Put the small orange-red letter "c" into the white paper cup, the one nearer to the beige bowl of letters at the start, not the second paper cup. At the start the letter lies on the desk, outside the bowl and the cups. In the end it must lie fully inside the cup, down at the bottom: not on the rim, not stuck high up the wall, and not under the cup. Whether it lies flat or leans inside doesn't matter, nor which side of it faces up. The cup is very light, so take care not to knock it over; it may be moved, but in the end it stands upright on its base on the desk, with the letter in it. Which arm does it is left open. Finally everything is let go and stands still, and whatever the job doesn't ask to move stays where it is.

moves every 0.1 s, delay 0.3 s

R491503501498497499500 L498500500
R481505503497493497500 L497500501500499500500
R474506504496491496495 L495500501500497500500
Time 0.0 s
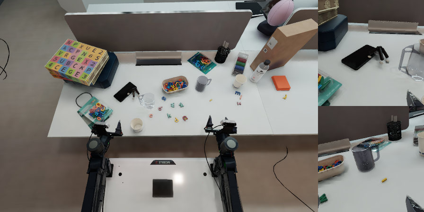C562 R581704344502509600598518496088 L435707343516512598599491486088

R472504505497491495495 L492499501500496500500
R470503505497490495493 L487499501501494500500
R469501506497489495495 L485499501501493500500
R466501506497488495492 L485499501500493500500
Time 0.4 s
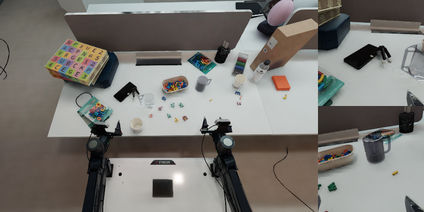C562 R572708345492516598599515505085 L433707343513513598599491488088

R465501507497488495494 L484500501500493500500
R464501507498488495493 L484499500500493500500
R464501507498488495495 L485499500500493500500
R464501508497488495492 L486499500500494500500
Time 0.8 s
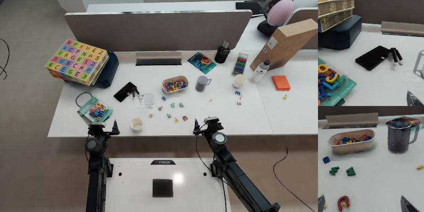C562 R559712346478526594598508521076 L428707343504512599600491497088

R464502508497488496494 L485498499501494500500
R463504508496487496493 L488497499501495500500
R461504507496486496495 L491497499501496500500
R461504507496486496493 L494498500501497500500
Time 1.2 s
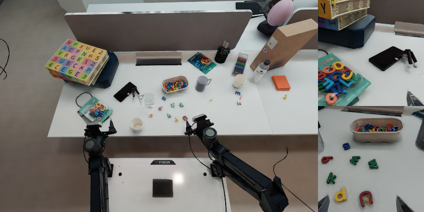C562 R546716347466535587593502536067 L421708343494513599599491507088

R461506507496486496494 L496498500
R462507508496486496492 L498498500
R462507508496485496495 L499498500
R462508508495485496493 L500498500
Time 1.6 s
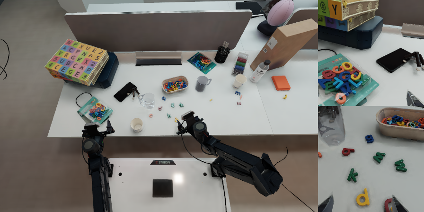C562 R532720349455545577586499551058 L418708342490513599599491512088

R462510507494485495494 L500498500
R464513507494486495492 L501498500
R465514507494486494495
R479508503496490497500
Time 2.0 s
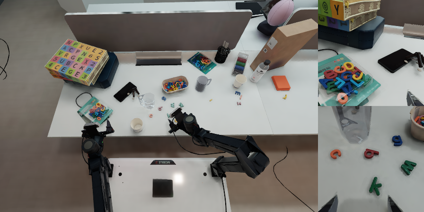C562 R517724352445553565575498566049 L418708342489513599599491512088

R482508503497492498500
R480510505497493497500
R479509506497493497500
R487505502498495499500
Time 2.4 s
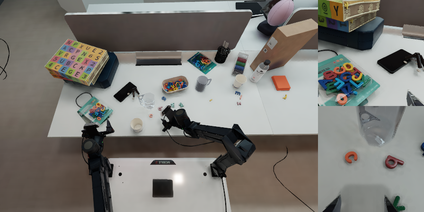C562 R507728354440560553565498576043 L418707342489512599599491512088

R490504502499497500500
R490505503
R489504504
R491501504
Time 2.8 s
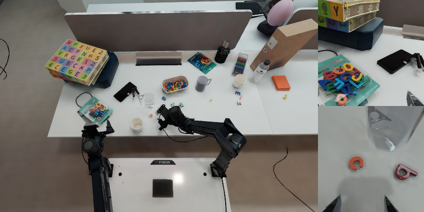C562 R501731356439563548561498579043 L418707342489512599599491512088

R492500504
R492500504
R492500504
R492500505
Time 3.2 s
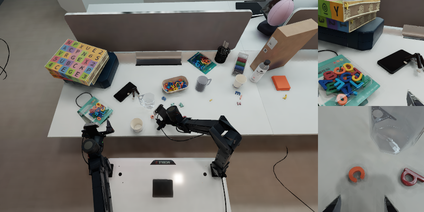C562 R498734358439565547560498580043 L418707342489512599599491512088

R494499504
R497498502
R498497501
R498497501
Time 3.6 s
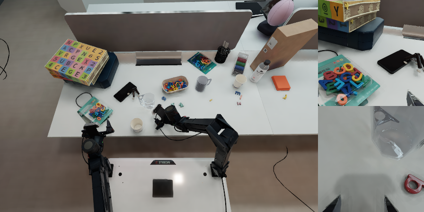C562 R496736359439564546559498581043 L418707342489512599599491512088

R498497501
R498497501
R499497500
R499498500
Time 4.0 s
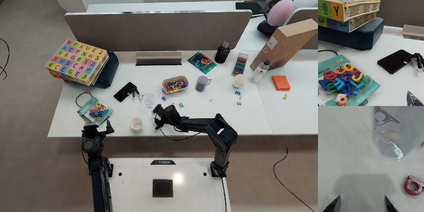C562 R495736359439564547559498580043 L418707342489512599599491512088

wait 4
R502499497497500496500
R504499494493500492500
R507501491490499488500
R510504488488499485500
R512506485486499483500
R513505483486499482500
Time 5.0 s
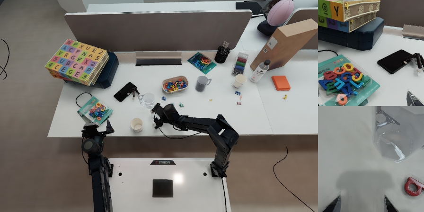C562 R495734359441567545559498580043 L418707342489512599599491512088

R514506482485499480500
R515508481484498479500
R516508481484498480500
R515507483486499483500
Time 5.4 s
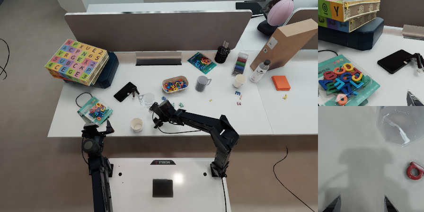C562 R498733355456583533559499581043 L418707342489512599599491512088

R513507485488499485500
R512506486490499487500
R511506487491499488500
R511506488491499489500
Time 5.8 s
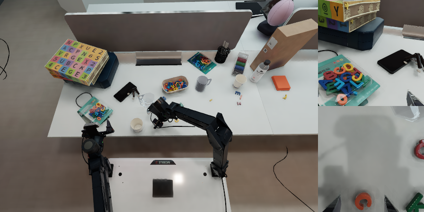C562 R500733351473594520557499582043 L418707342489512599599491512088

R511506488491500489500
R509504491494500492500
R507503493496500495500
R505503496498500497500
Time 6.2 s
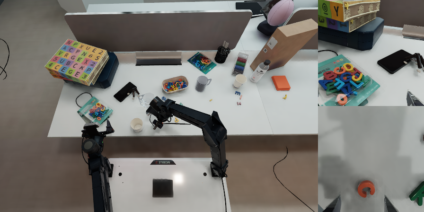C562 R503734349485598511556499583043 L418707342489512599599491512088

R505503496498500498500
R505503496498500498500
R504503496498500498500
R504502497
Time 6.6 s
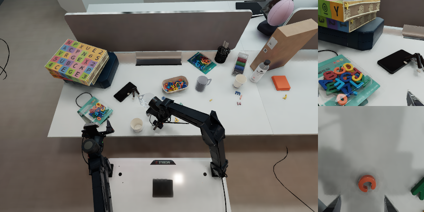C562 R504734347490599508556499583043 L418707342489512599599491512088

R503502498
R502501499
hold
hold
hold
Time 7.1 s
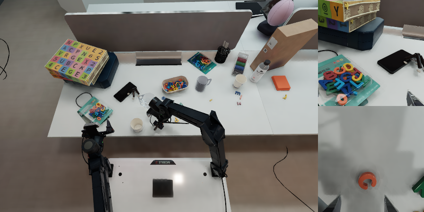C562 R505735347492599507556499583043 L418707342489512599599491512088

hold
R499507501
R499512502
R498512503
R497509504
R497507504
R498507504
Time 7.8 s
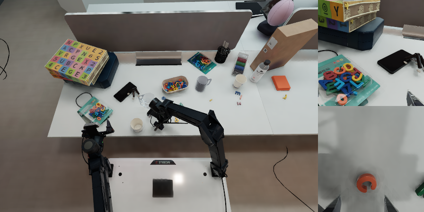C562 R505737346493600506556499583043 L418707342489512599599491512088

R498507503
R497507503
R497505502
R498502502
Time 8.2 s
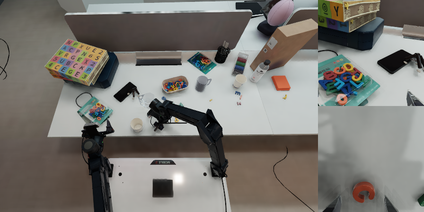C562 R505741347493600506557499582043 L418707342489512599599491512088

R498500502
R498500502
R498499502
R498499502
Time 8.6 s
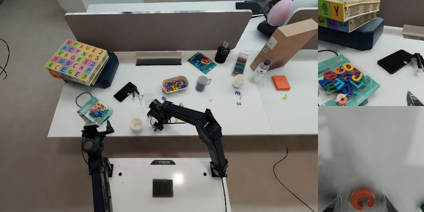C562 R505743347493600506557499582043 L418707342489512599599491512088

R498499501
hold
hold
hold
R499499500500500500460
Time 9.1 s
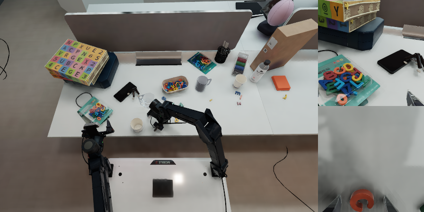C562 R505743348492600506557499582043 L418707342489512599599491512088

R499500500500500500460
R500500499500500500472
R501501499499500500478
R501501499499500500478
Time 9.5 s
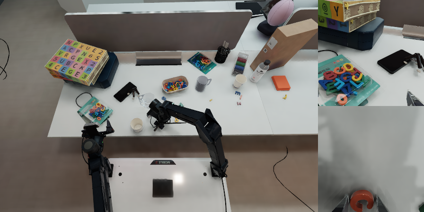C562 R504743348492599507557499582028 L418707342489512599599491512088

R501500499500500500478
R500493499
R500485499
R497475499
R495469500
R491467498501500501490
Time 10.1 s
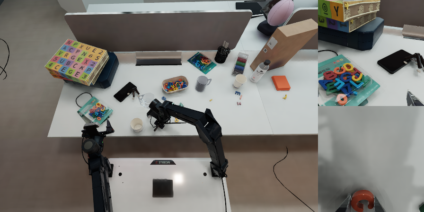C562 R504742348492599506556499583022 L418707342489512599599491512088

R488466497
R482467496501501502490
R479470496
R476477495501501501490
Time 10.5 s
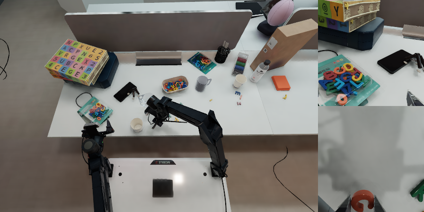C562 R501731348491599507555499583022 L418707342489512599599491512088

R473480494
R471483494501501501490
R470485495501502501490
R483492497
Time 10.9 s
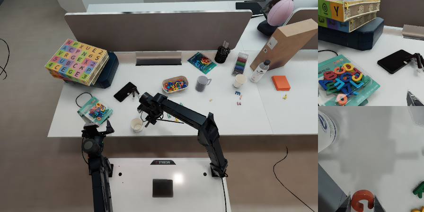C562 R491720346487599509555500584022 L418707342489512599599491512088

R485496498501502499490
R483496499502502499490
R480496498
R489498497
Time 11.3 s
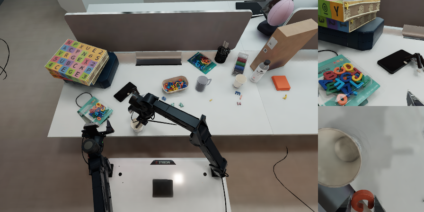C562 R481715344485598510555500584022 L418707342489512599599491512088

R493500499501501500490
R492501501
R489501501
R492501499
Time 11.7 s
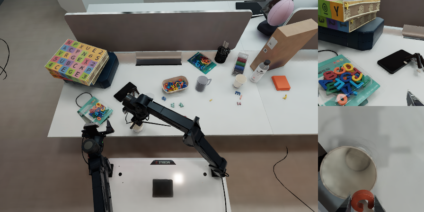C562 R474714343485598511555500584022 L418707342489512599599491512088

R495501500
R495500500
R494501500
R494501500
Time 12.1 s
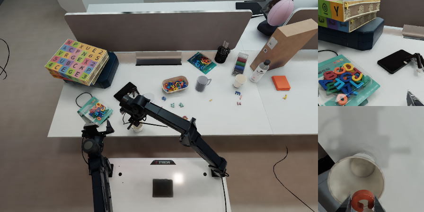C562 R470715342484598511555500584022 L418707342489512599599491512088

R497500500
hold
R502499501
R502499502
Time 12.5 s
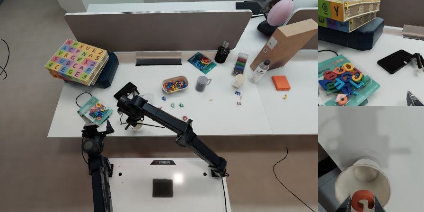C562 R467716342484598511555500584022 L418707342489512599599491512088

R501499502
hold
hold
hold
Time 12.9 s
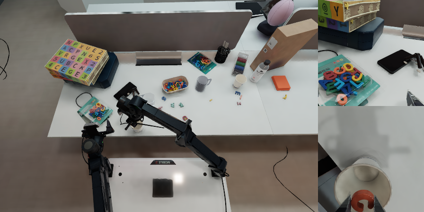C562 R467716342485598511555499583022 L418707342489512599599491512088

hold
R500512499499500499490
R500521499498500497490
R497520500498500498490
R496515500
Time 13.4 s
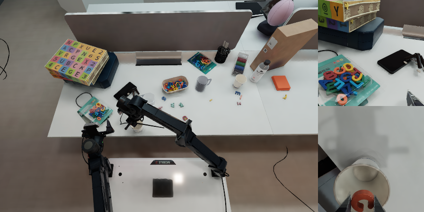C562 R467716342485598512556499583022 L418707342489512599599491512088

R497511500
R497507501499500500506
R496504501
R499508499498500499500
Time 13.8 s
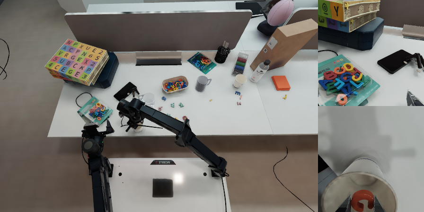C562 R468724341490599509556498583022 L418707342489512599599491512088

R499509499
R499508500
R499507500499500499500
R498507500
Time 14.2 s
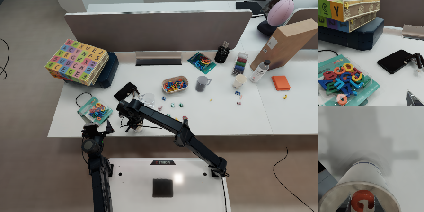C562 R467727342490599509556498583022 L418707342489512599599491512088

R499504500
hold
hold
hold
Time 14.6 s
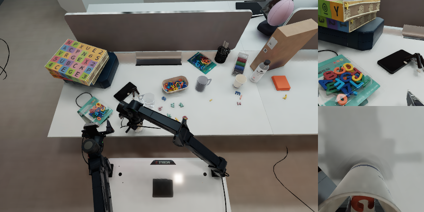C562 R467729342492599508556498583022 L418707342489512599599491512088

R500500500499500500514
hold
R501500499499500500496
R501501500500500500494
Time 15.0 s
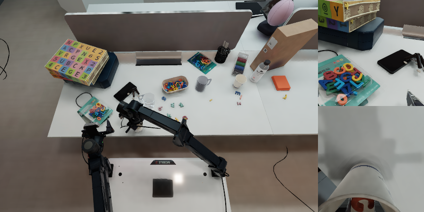C562 R467729342492599508556498583024 L418707342489512599599491512088

hold
R499498501
R499498501
R499498500
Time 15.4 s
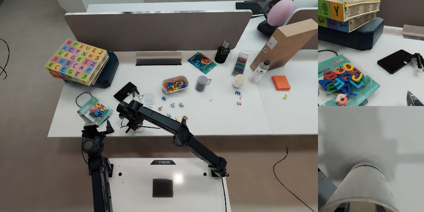C562 R467730341492599507556499583025 L418707342489512599599491512088

R500492500
R501485499501500502500
R501475499503500504509
R500466500504500506509
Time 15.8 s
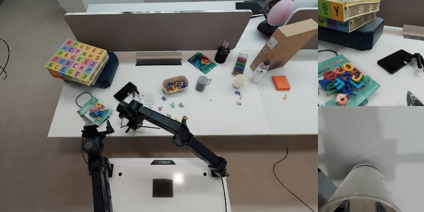C562 R467729342491599507556499583025 L418707342489512599599491512088

R501464498504500505523
R506470495502500502519
R514478490500500500528
R518480488500500500520
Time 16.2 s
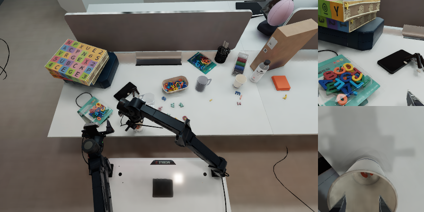C562 R467720342486599510556499583037 L418707342489512599599491512088

R517480488501500501528
R515482488501500501519
R508490492501500501510
R501496498
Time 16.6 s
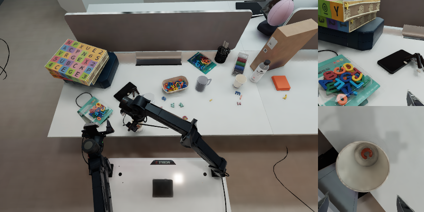C562 R473711338486599510556499583073 L418707342489512599599491512088

R498500501
hold
hold
hold
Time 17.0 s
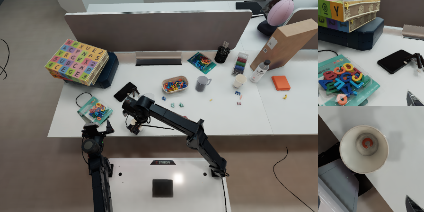C562 R476707336486598511556499583087 L418707342489512599599491512088

hold
hold
hold
hold
